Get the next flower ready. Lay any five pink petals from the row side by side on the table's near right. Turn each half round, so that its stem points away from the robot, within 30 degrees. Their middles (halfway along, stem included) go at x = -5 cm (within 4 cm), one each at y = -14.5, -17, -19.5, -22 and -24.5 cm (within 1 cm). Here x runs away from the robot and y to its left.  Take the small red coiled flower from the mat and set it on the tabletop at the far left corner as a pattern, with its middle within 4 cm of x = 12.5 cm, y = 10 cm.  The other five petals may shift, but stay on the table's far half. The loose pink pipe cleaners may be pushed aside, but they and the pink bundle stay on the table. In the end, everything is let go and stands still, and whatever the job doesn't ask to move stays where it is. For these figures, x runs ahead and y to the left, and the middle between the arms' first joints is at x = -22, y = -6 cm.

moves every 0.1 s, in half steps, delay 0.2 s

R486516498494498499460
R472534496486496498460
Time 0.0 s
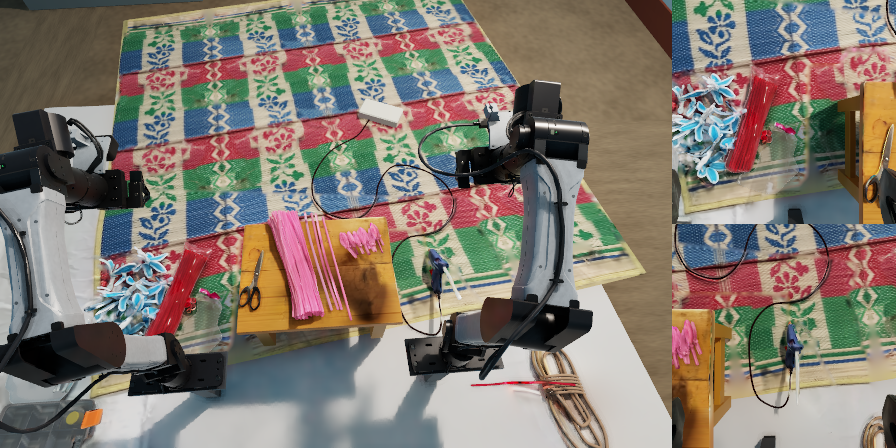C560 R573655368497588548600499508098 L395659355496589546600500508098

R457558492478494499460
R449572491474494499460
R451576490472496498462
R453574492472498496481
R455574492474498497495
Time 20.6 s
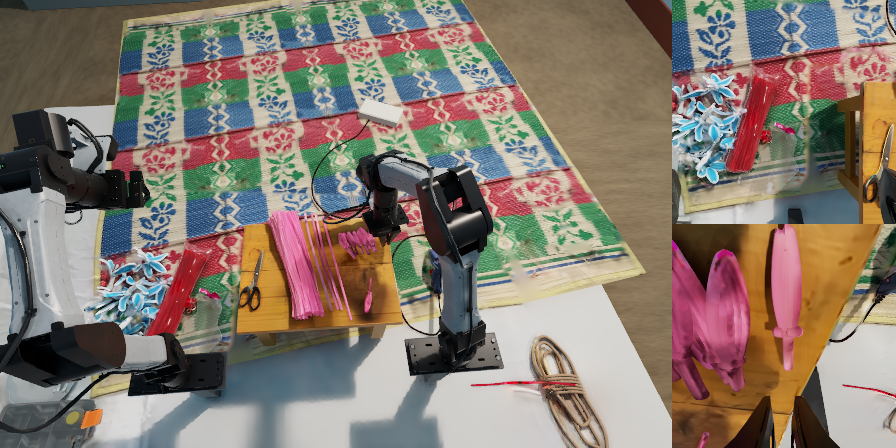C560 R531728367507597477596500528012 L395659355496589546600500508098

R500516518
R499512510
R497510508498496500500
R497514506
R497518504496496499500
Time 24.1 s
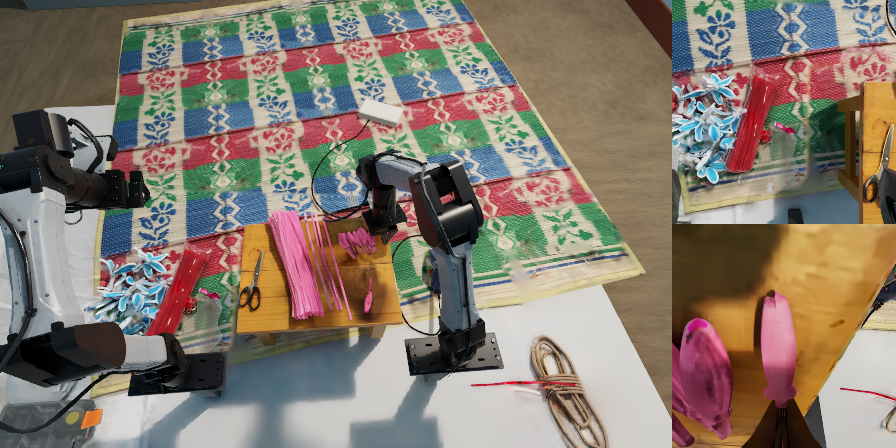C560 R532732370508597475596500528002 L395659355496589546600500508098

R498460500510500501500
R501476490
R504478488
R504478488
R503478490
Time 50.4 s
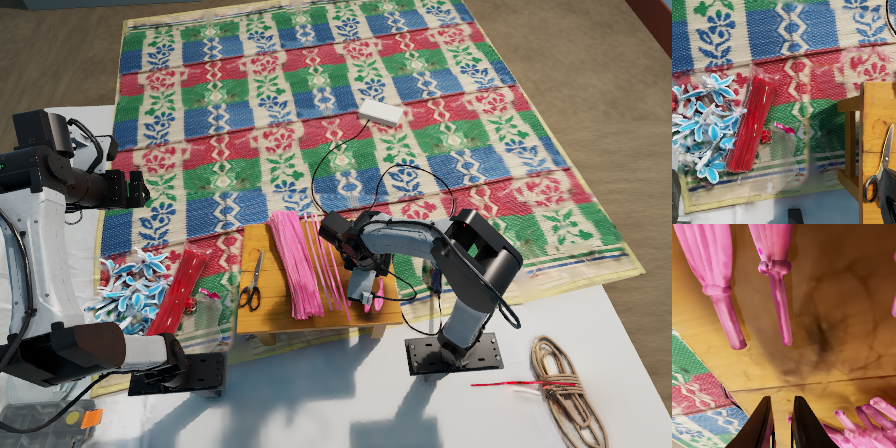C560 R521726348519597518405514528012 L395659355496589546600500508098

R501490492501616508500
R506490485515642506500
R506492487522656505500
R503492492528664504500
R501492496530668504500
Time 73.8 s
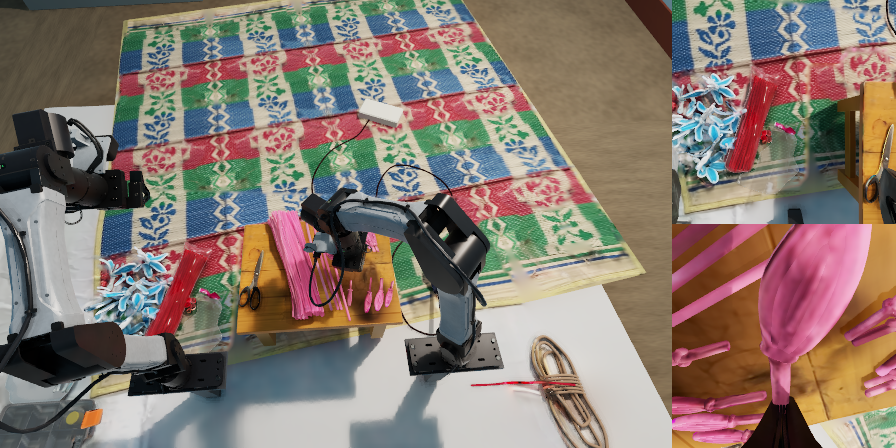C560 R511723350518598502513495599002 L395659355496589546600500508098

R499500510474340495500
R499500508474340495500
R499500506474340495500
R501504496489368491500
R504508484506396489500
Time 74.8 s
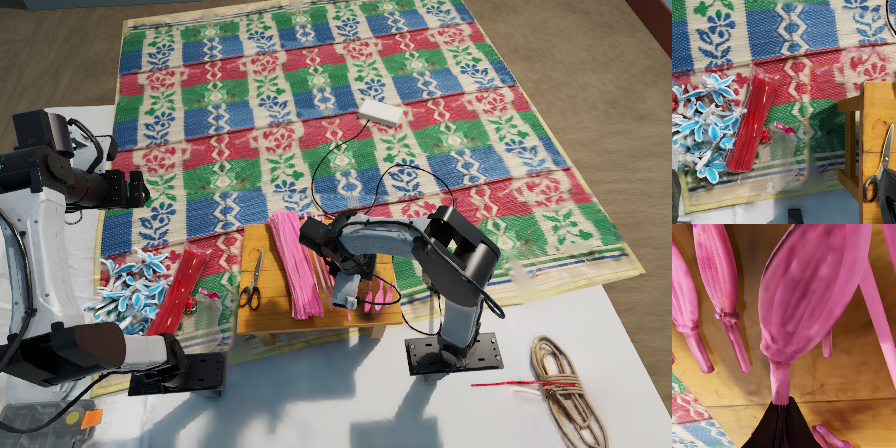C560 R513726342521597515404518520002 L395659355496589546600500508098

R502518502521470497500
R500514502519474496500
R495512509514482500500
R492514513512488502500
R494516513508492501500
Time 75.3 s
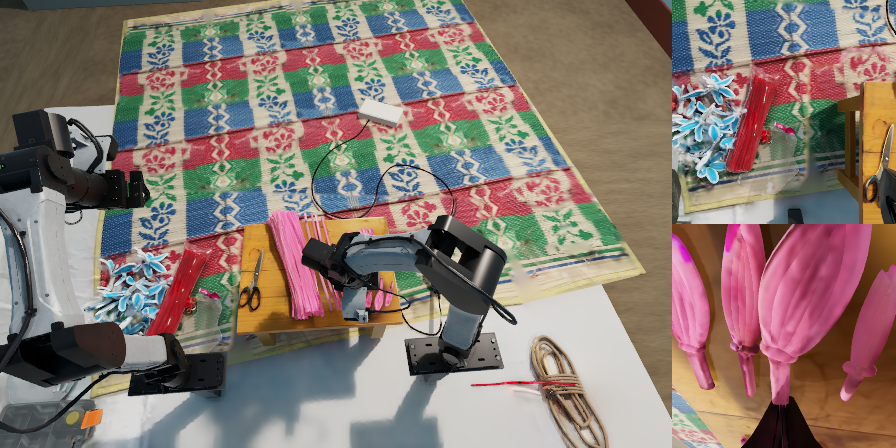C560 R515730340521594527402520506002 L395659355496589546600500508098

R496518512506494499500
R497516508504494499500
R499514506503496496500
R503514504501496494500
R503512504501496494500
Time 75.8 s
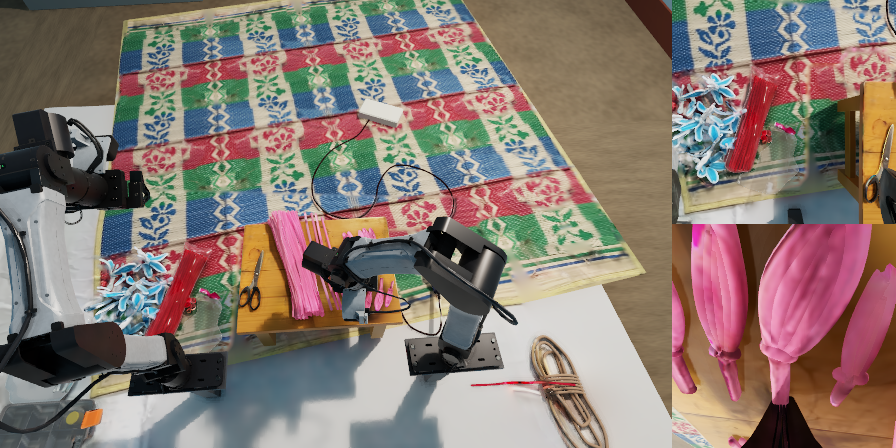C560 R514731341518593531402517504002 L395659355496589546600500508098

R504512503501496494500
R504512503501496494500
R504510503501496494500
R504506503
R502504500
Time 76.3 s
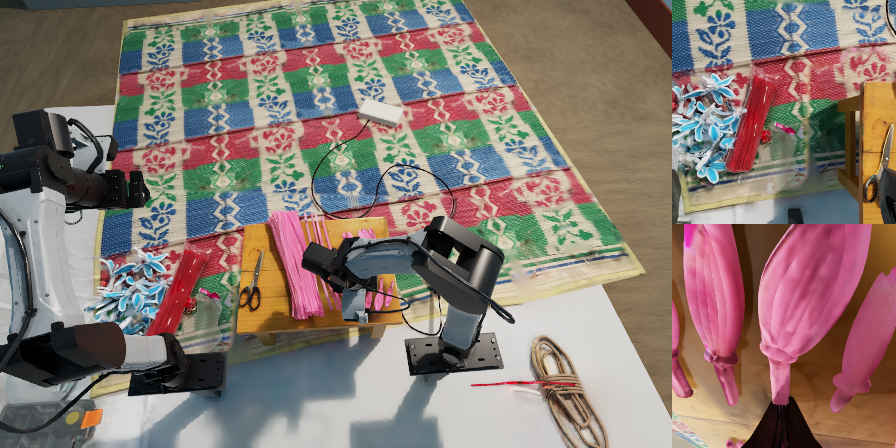C560 R514732341519593532402518504002 L395659355496589546600500508098

hold
hold
hold
hold
R502502500500500500514 L496522499498492500470
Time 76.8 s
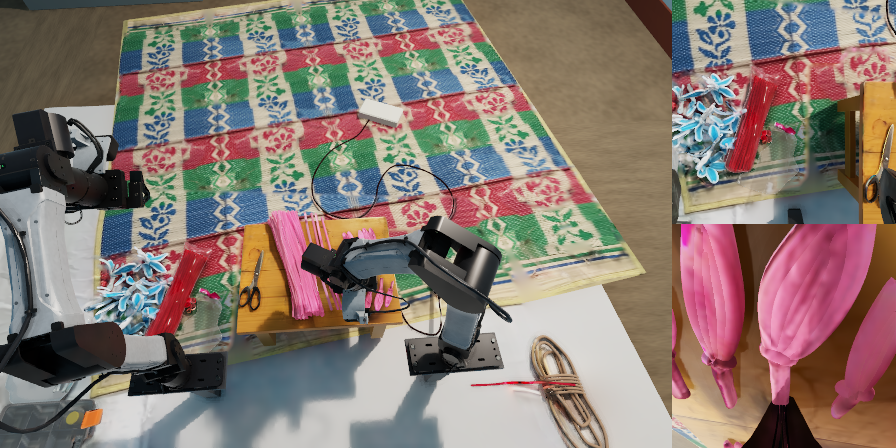C560 R514733342519593532402520503002 L395659355496589546600500508098

R502502500500500500510 L492544499498484500470
R500494498 L486570496496474499483
R497486496 L480576499498468502500
R499476496 L477574505502464502500
R499476496 L480548512505472505500
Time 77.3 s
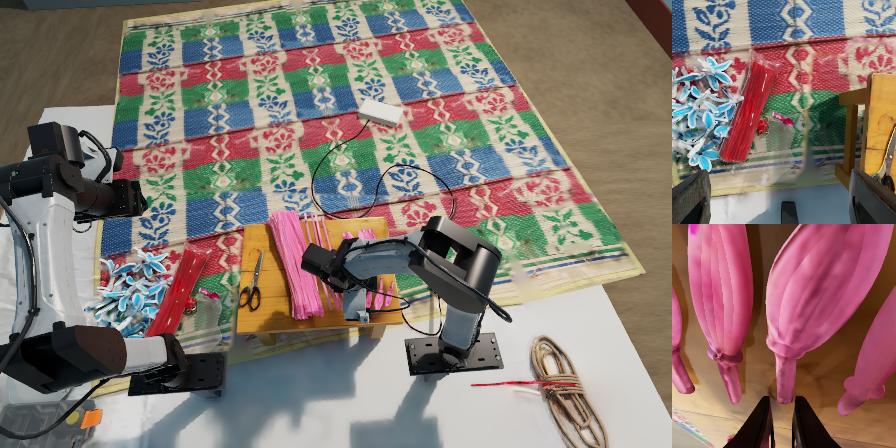C560 R514733342520592534402521503013 L395669353495591540599499515068

R499458496493508507500 L480548514507470505500
R496440499490518513500 L478552513507468505500
R494424503487526519500 L477572505504464503500
R496434503490524517500 L479552507504472503500
R504440499488526515500 L481552510505472505500
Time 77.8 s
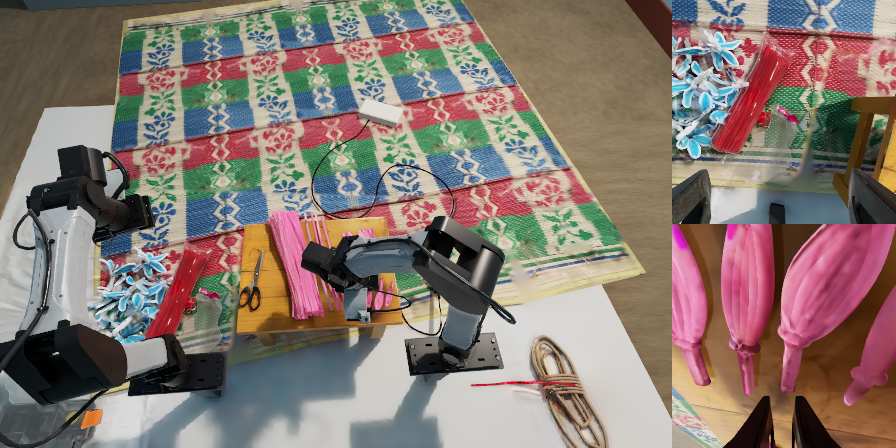C560 R515729341521593531402521504013 L392683352489593536595499532068

R509442493486528512500 L480556512505470505500
R511434495486532514500 L481576506503466504500
R504440497490526515500 L483556506503472504500
R507446495490528515500 L481556510503470504500
R511452493490530515500 L480562512504470503500
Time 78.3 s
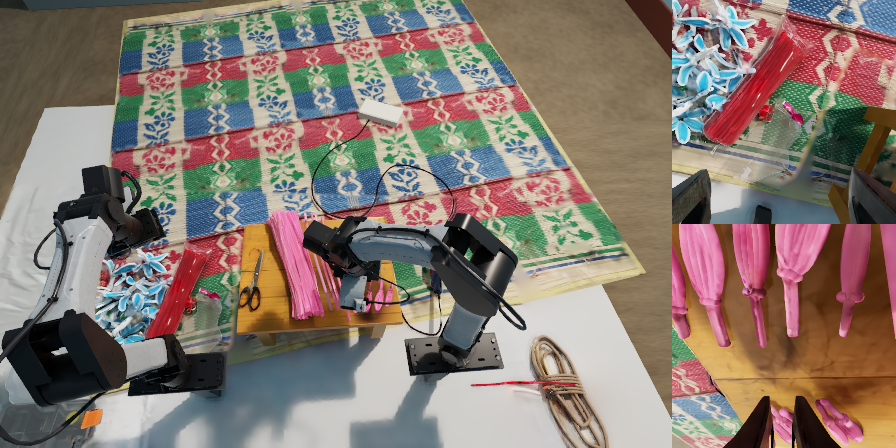C560 R515720343519595523403516516013 L391698351484594531588500547068

R512448498490534515500 L481584506500466502500
R506452499494528515500 L486566502500472502500
R506452499494528515500 L485564506501472504500
R510454497492530515500 L487566508503470504500
R514452500492534517500 L487584504500468502500
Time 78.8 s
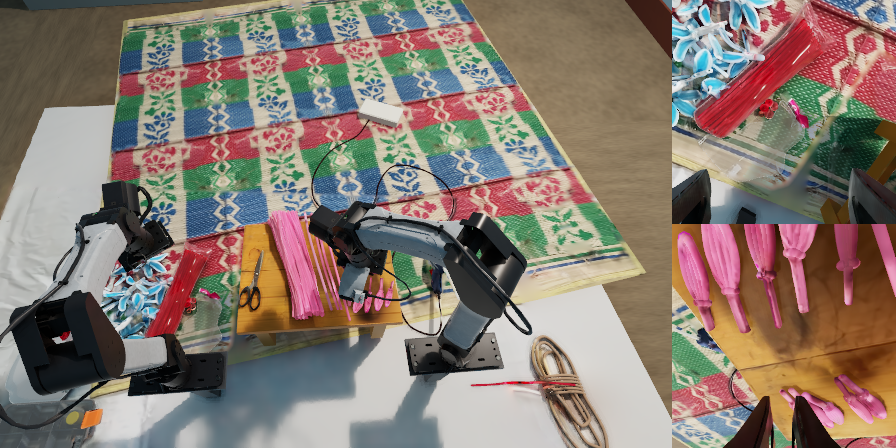C560 R517715343518597516405513530013 L389712351480595526579500561068

R508456499494528515500 L488566502500474502500
R508456497496528516500 L487562504504474503500
R510456497496530518500 L489566507505472505500
R516452502496536518500 L490584501501468504500
R512456502496530516500 L492568501499474504500
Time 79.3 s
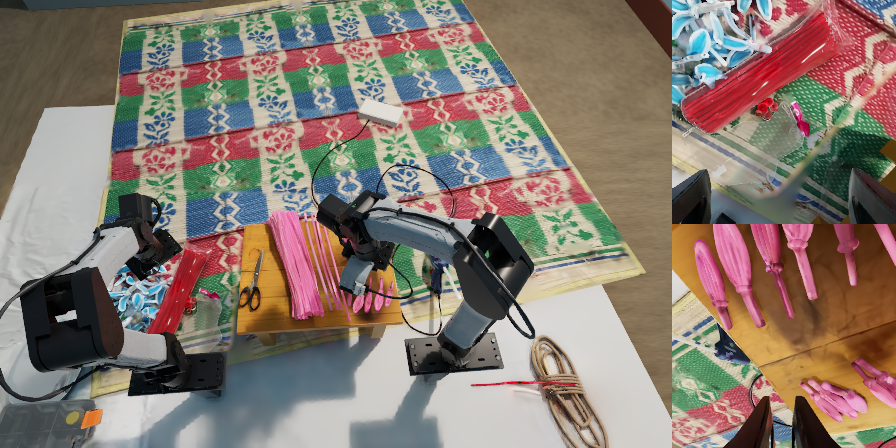C560 R520712344517598510410511542013 L388725351478595521569500572068

R512458500496530516500 L490564503501474504500
R514460498496530518500 L489566507503472504500
R520456501498534518500 L490584499502470502500
R512458500498528516500 L491566495500476502500
R514460498498528516500 L490564497501476504500
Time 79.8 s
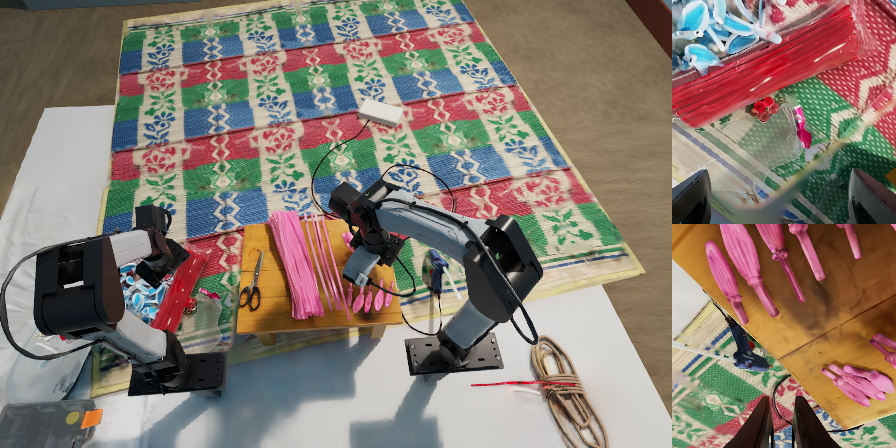C560 R524708345513599505418508557013 L388740350477596516558501582068

R516462500498530516500 L490566503503474504500
R522460501498534518500 L490586497502470502500
R516462500500528516500 L493568491499476504500
R516464498500528516500 L493564495501476504500
R518466498500530514500 L492568499503476504500
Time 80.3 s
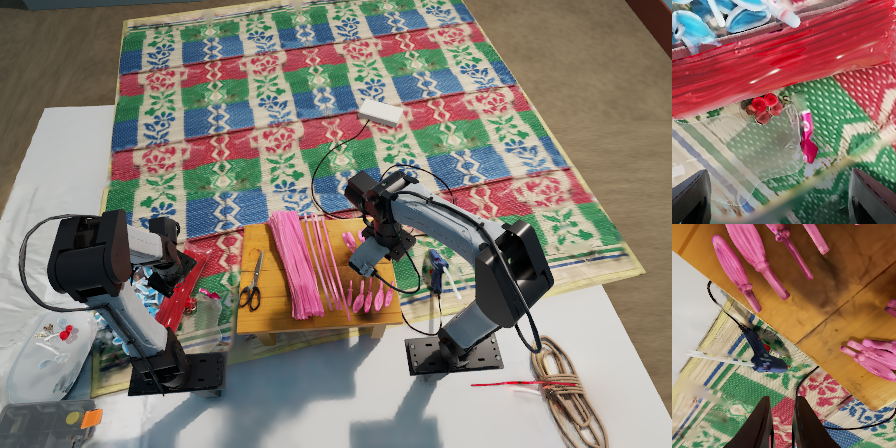C560 R529705347510599502428506569013 L388756349477597510545501589068

R526466501500534516500 L493586493500472502500
R518470498498528514500 L493566493499478504500
R519474496498526514500 L490554503503480504500
R515476496498524512500 L489546509505480505500
R517476496500524512500 L490552503501482504500
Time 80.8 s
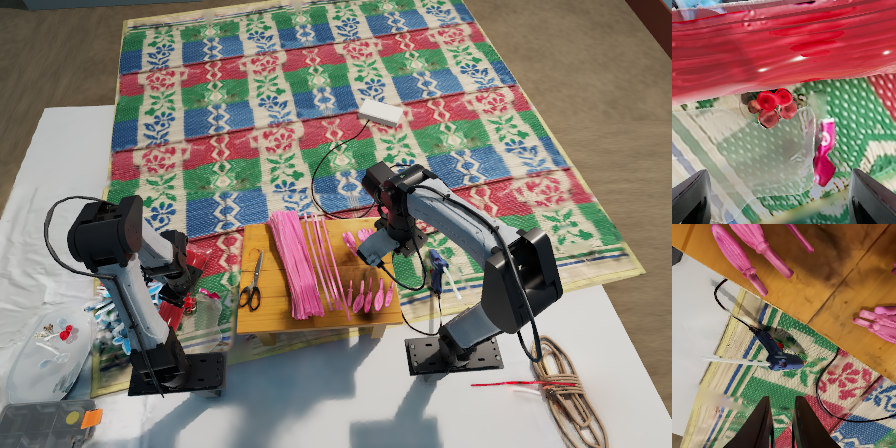C560 R534703348507600501439504579013 L389770347478597506533502594068

R515476496500522512500 L493548493497484504500
R513478494501520510500 L493540491497486504500
R509480493501518510500 L493532491497486504500
R507482491499516510500 L493528489497488504500
R505484491499514510500 L494522485496490503500
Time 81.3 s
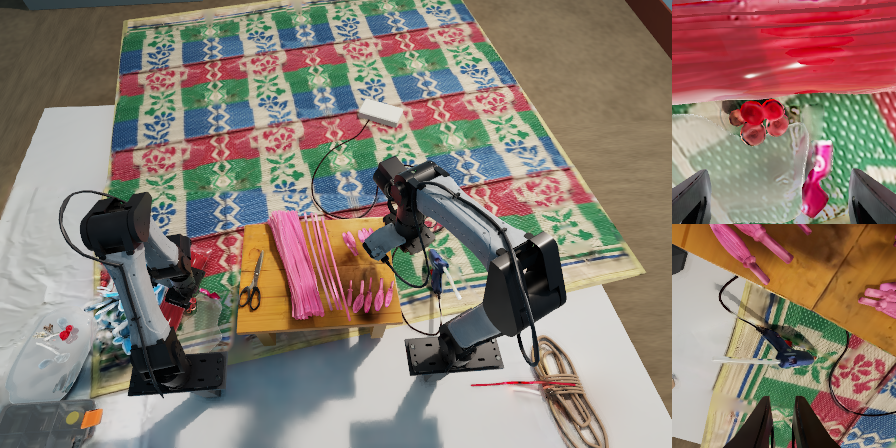C560 R538701349505600500447502585013 L389779349478597506525500597068

R509484491499516510500 L494516483496494503500
R511484491501518510500 L494510483494496503500
R515484492501520510500 L494508483493496505500
R511484491501518510500 L496508481494498503500
R505484493501514510500 L497508479492498503500
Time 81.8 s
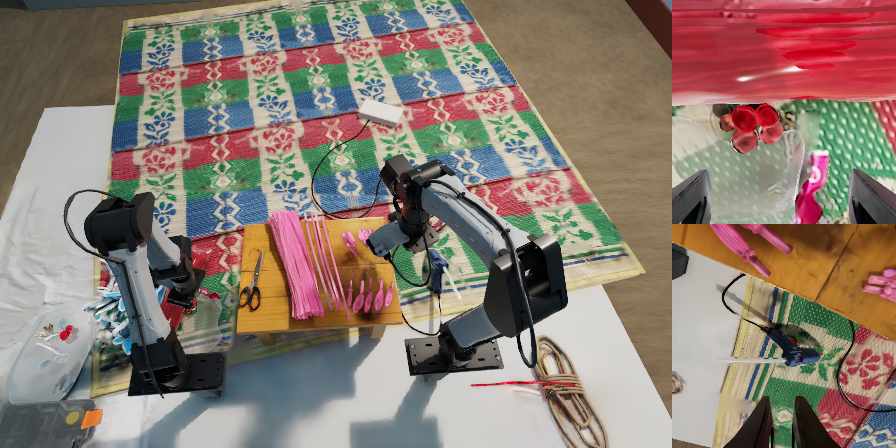C560 R540701350504600500452502588013 L388781350477597507522498598068

R499484492499510508500 L496506481494498503500
R497484492499508508500 L498504486494498503500
R497484492499508508500 L498502488
R497484492501508508500 L499502492
R497486496501506508500 L499502494
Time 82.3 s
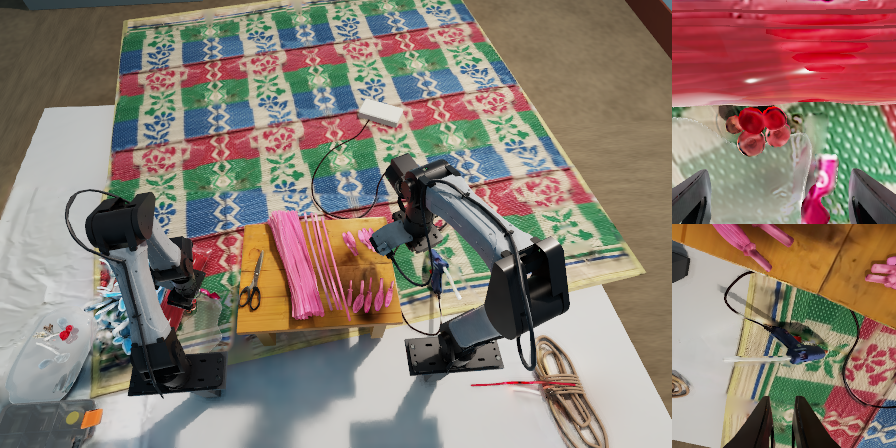C560 R542701350503600499455502589013 L388782348476597506521500598068

R496488497501504506500 L501500494
R498494500
R498496502
R499496504
R499496506
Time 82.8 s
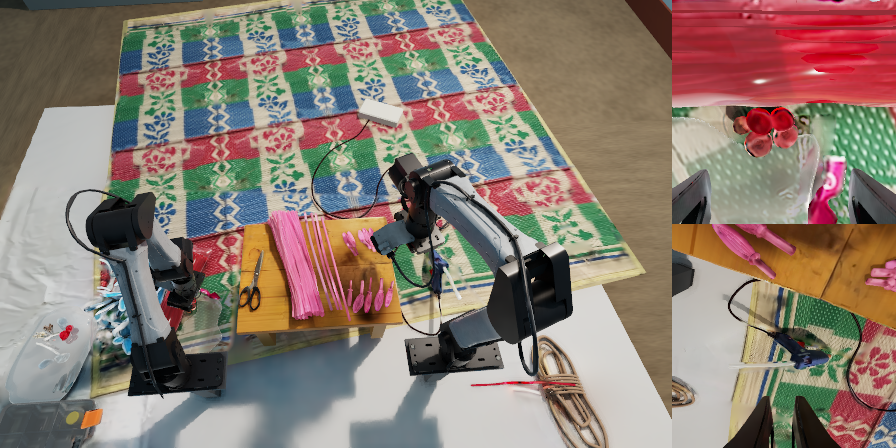C560 R542700348500600498458502591013 L388782347475597504521501598068

R499498504
hold
hold
hold
L495520495500504500500
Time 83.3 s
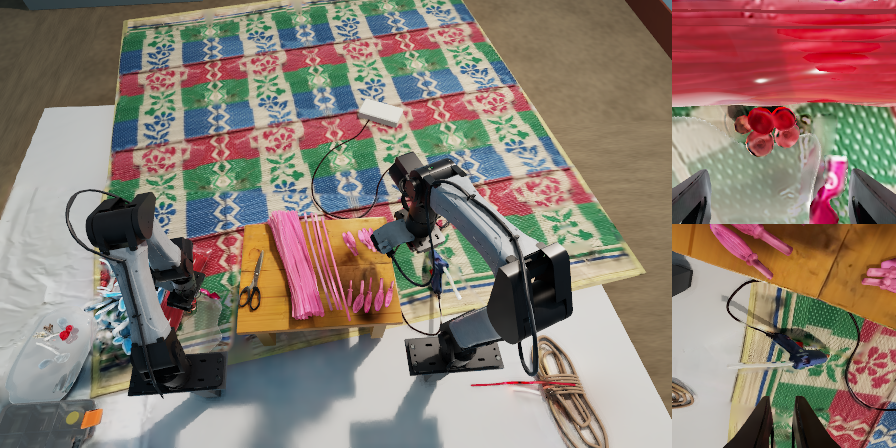C560 R542699349499600499458501591013 L388782347476597504521501598068

L489538489500508500500
L488548484500510500500
L487544494504508501500
L487534510508508501500
L491528521510506501500
L491520521508504501500
L494516517506502499500
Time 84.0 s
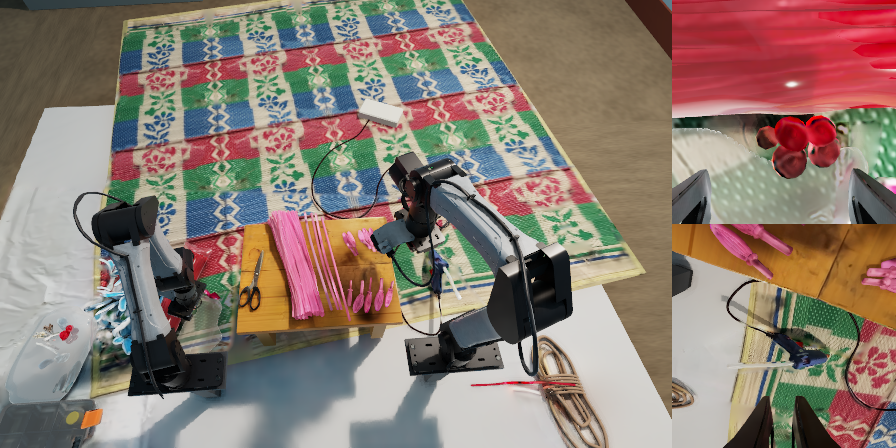C560 R542699349499600499458501591013 L387790343476597501524505597068

L494516513
L497520510
L497522506
L499522506
L497516506
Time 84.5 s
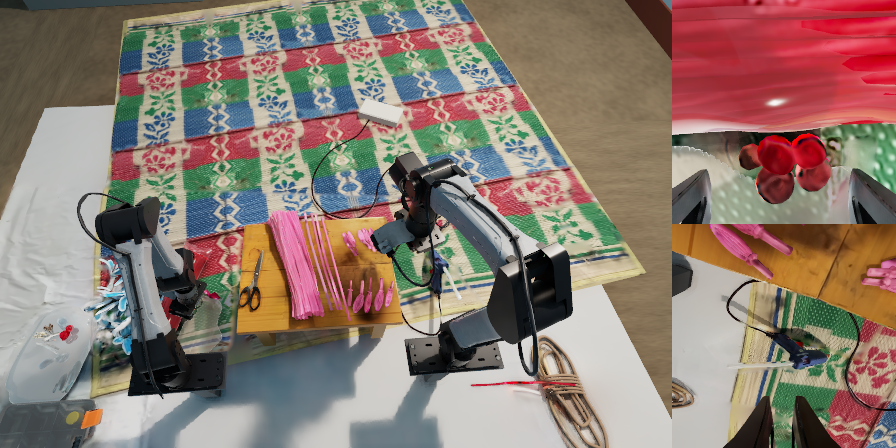C560 R542699349499600499458501591013 L386793344475597503524503597068

L499510508
L499506508
L499504508
L499504508
L499504506
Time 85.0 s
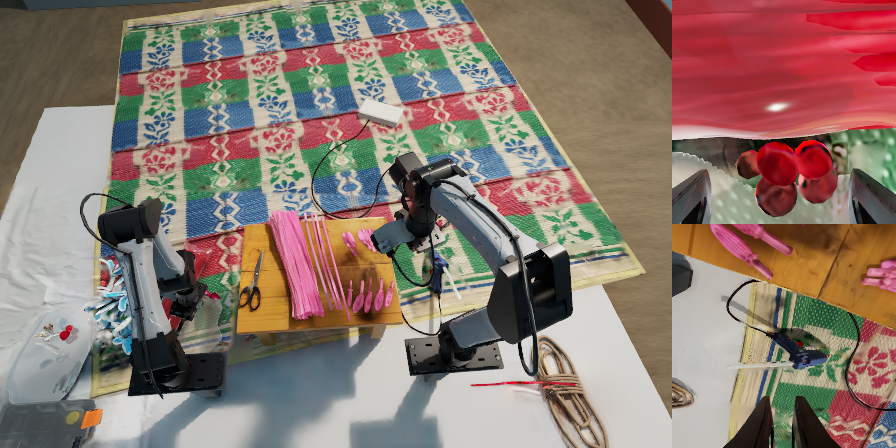C560 R542699349499600499458501591013 L386795344475597503524503597068

L499504504
L502504502
L502502502
hold
hold
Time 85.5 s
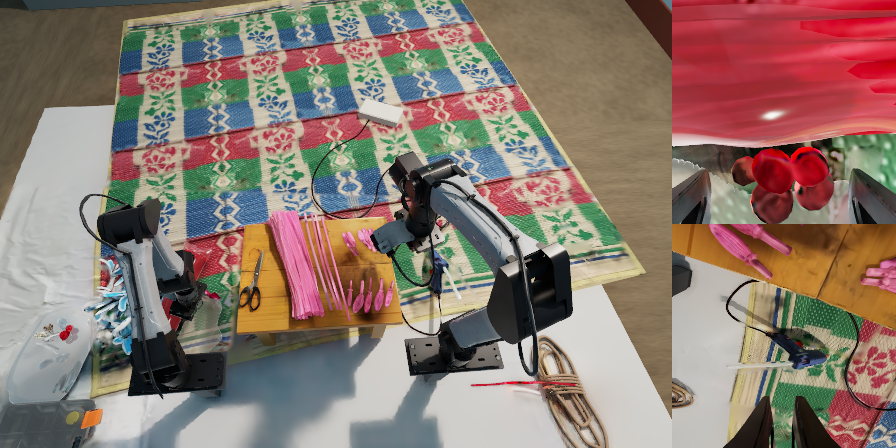C560 R542699349499600499458501591013 L385796345476597504525502597068

hold
hold
L500500500500500500495
L500500500500500500495
L500500500500500502493
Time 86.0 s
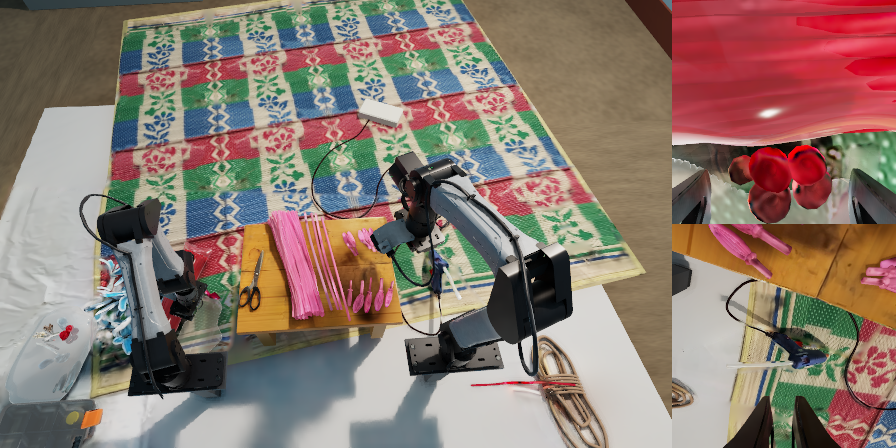C560 R542699349499600499458501591013 L385796345476597505525501597067

L500500500500500502493
L500500500500500500493
L500500500500500500493
L500500500500500500493
L500500500500500500493
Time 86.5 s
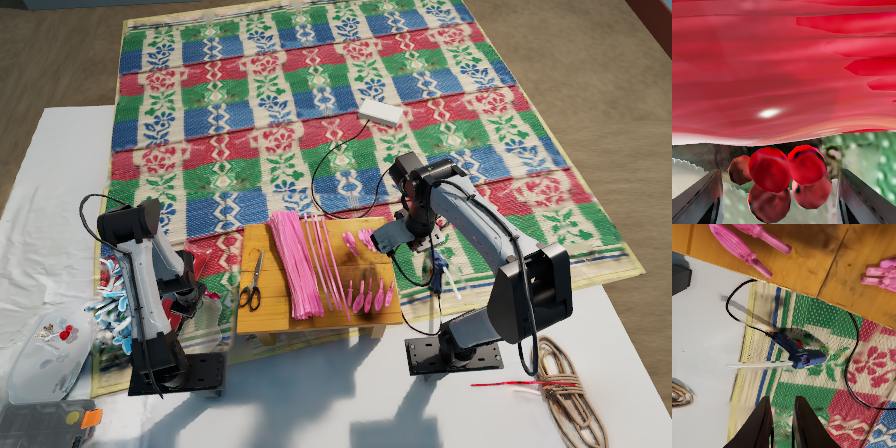C560 R542699349500600499458501591013 L385796345476597505525501597055

L500500500500500502493
L500500500500500502493
L500500500500500500493
L500500500500500500493
L500500500500500500493
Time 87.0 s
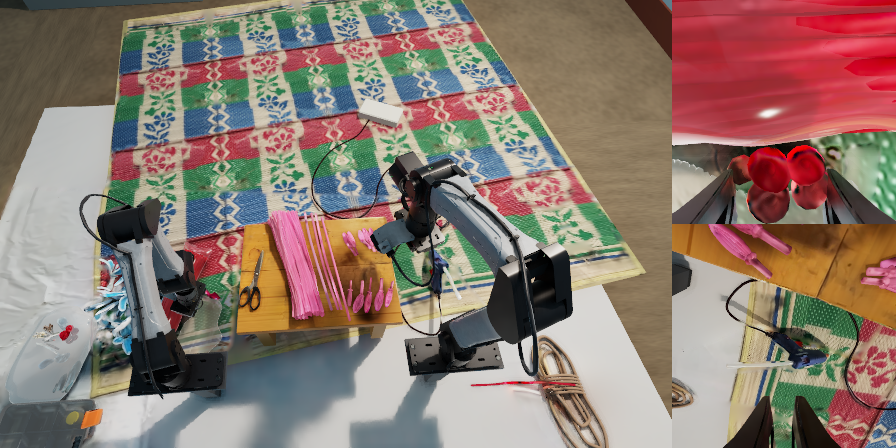C560 R542699349500600499458501591013 L385796345476597505525501597043

L500500500500500500493
L500500500500500500493
L500500500500500500493
L500500498500500500495
L500500500500500500495
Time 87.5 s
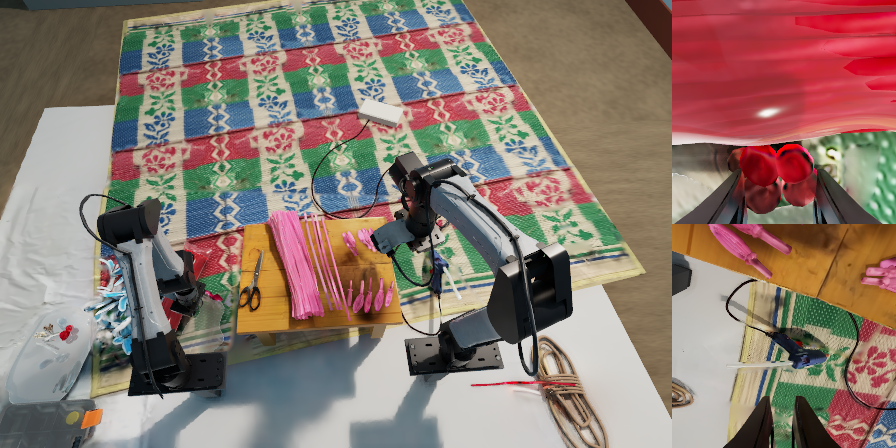C560 R542699349500600499458501591013 L385796345476597505525501597035

L502484498500500500506
L504468499
L512422498
L518380502
L515398508504500503506
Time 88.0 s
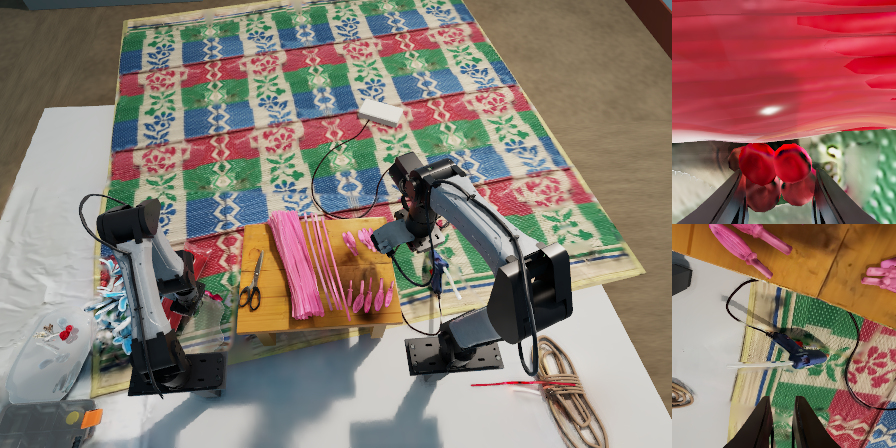C560 R542699349500600499458501591013 L386794345476597505525501597033

L509442507
L503486492
L503498480492496499500
L502498484494498501500
L502496488
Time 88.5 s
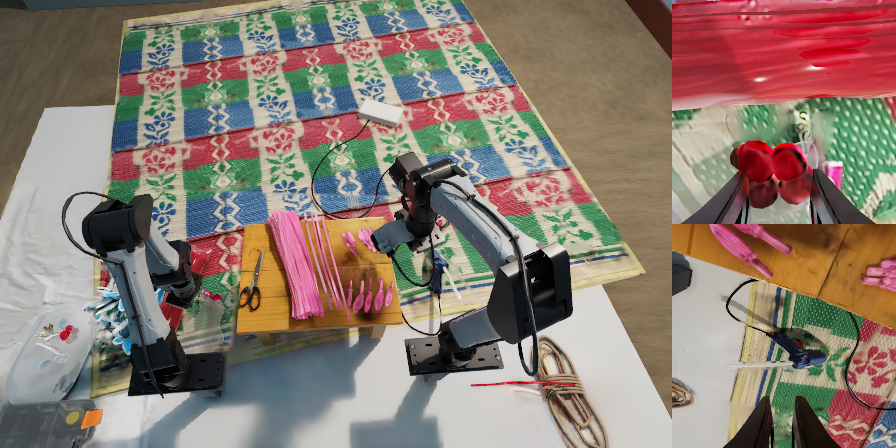C560 R542699349500600499458501591013 L388781346476597508526499597031

L499496492
L499496496
L498496502
L497496504
L499496506
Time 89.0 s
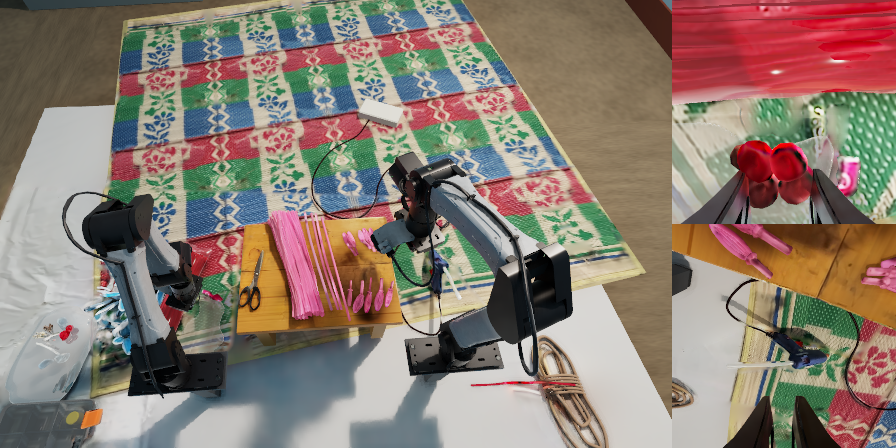C560 R542699349500600499458501591013 L388781344476597505525502597031

L499496506
L499496506
L499496506
L499498506
hold
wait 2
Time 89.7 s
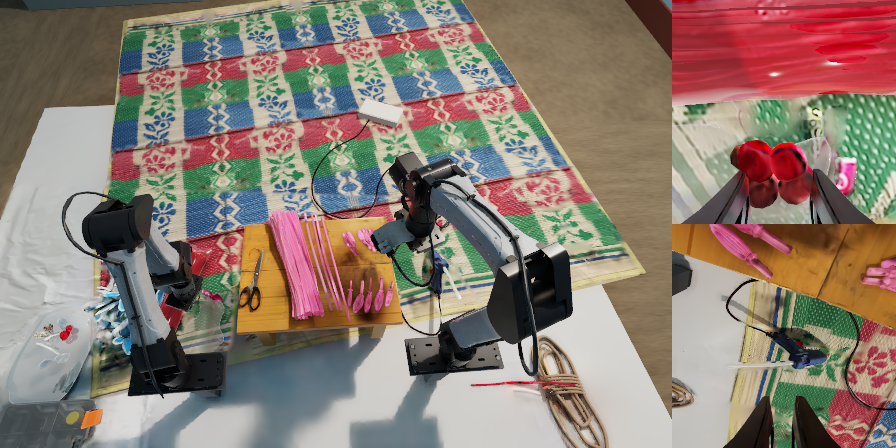C560 R542699349500600499458501591013 L388780344475597505525501597031

L499478504500496498500
L501454504
L507412511500490500500
L513386510498486498500
L524376503494484497500
L529378496488482496500
L537384495484484498500
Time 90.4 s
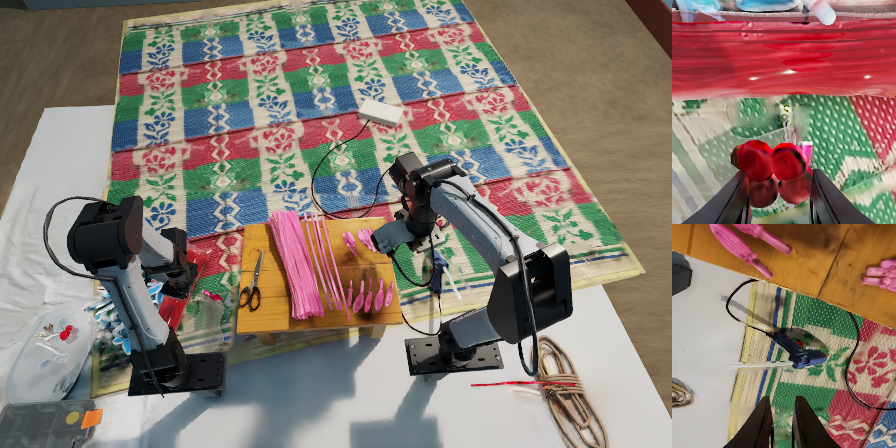C560 R542699349500600499458501591013 L389765350475596510522496598031

L543386494482484498500
L555392497482486498500
L563394500482486498500
L574404508484488498500
L579410510484488500500
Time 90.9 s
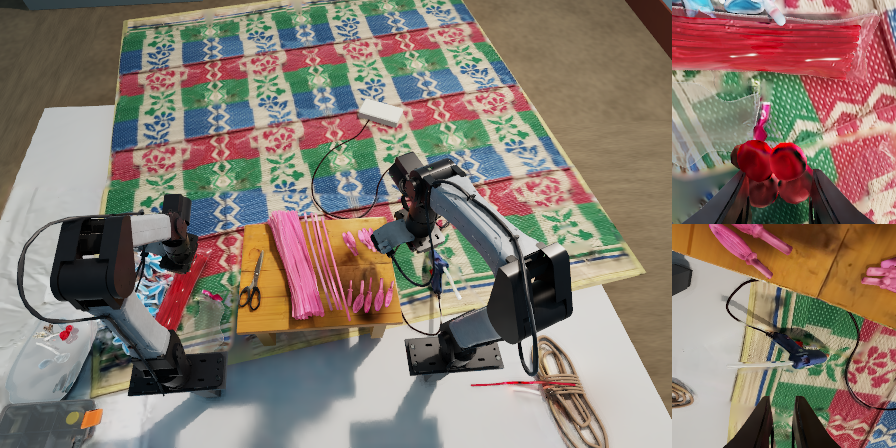C560 R542699349500600499458501591013 L397739358475596510516494599031

L576430508486488500500
L570448507486488502500
L562468502484488502500
L537490495483488504500
L540502499486490502500
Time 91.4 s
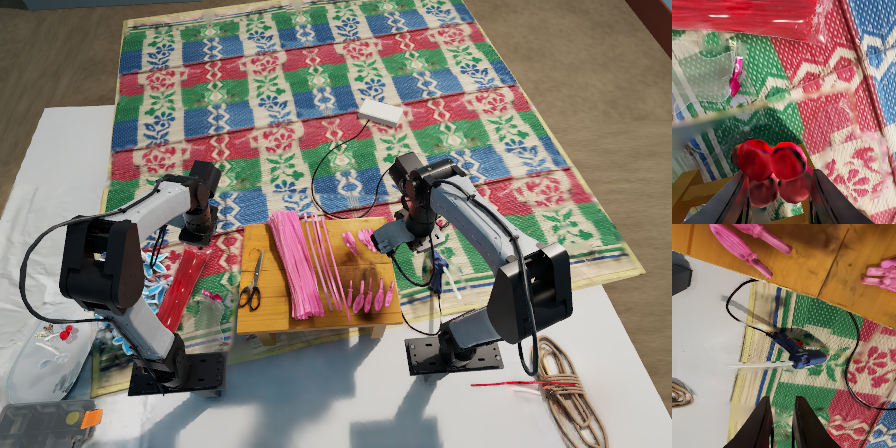C560 R542699349500600499458501591013 L415722366476597509514494599031

L552510505488492502500
L570512519490494503500
L555512513492496501500
L549520510492494501500
L547530508492494501500
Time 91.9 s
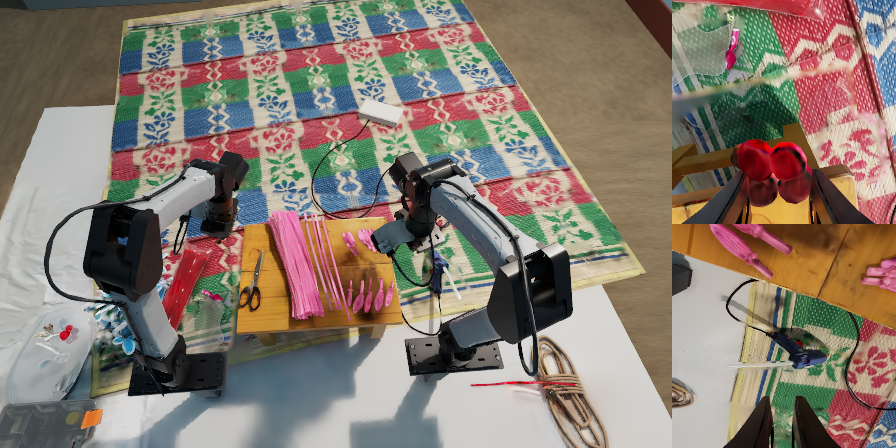C560 R542699349500600499458501591013 L427720370475597505512498599031

L557538514492494501506
L555536509492496501500
L544534506492496501500
L500500500500500500506
L500500500
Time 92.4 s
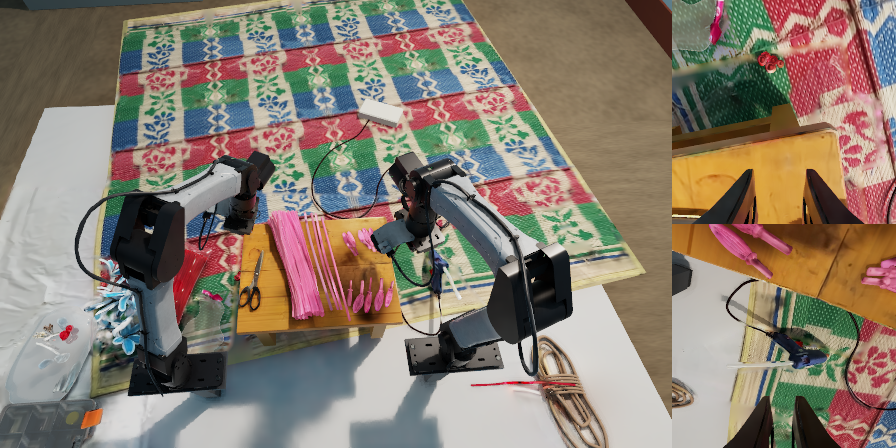C560 R542699349500600499458501591013 L438724373475597505512498599025

hold
L502498502500500500506
hold
L497498504
L497498504500500500506
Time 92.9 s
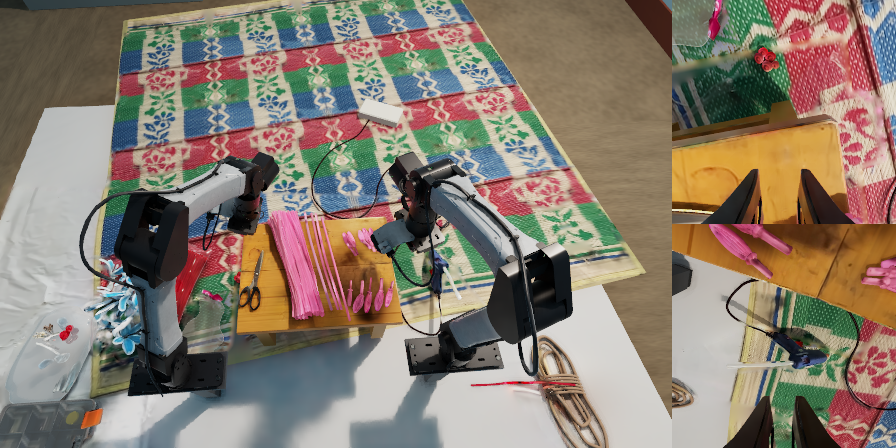C560 R542699349500600499458501591013 L439725373475597504511499599019

L497498504
hold
L500498502500500500506
hold
hold
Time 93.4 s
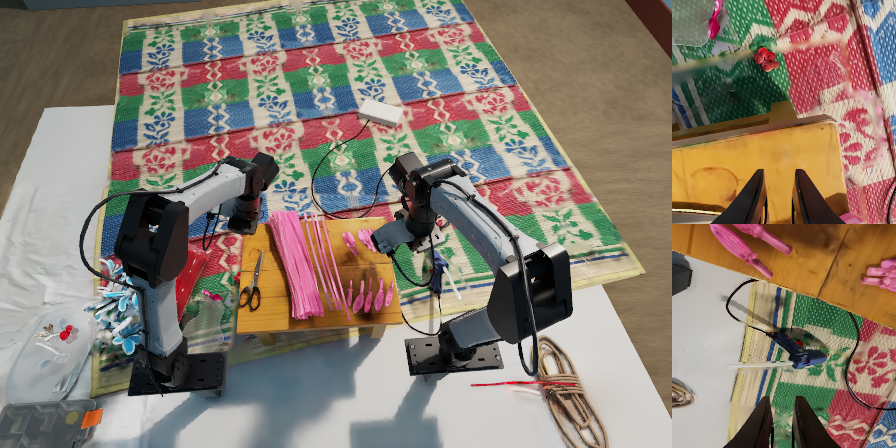C560 R542699349500600499458501591013 L439725373475597504511498599014

L500500500500500500506
hold
hold
L498502498498500500506
L498502498
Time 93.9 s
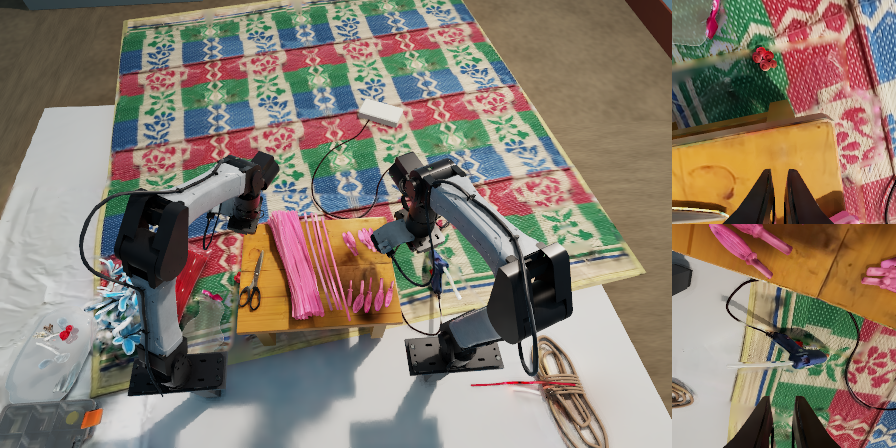C560 R542699349500600499458501591013 L439724373475597505511498599008

L500500498
L500500498500500500506
hold
hold
L500502500500500500506
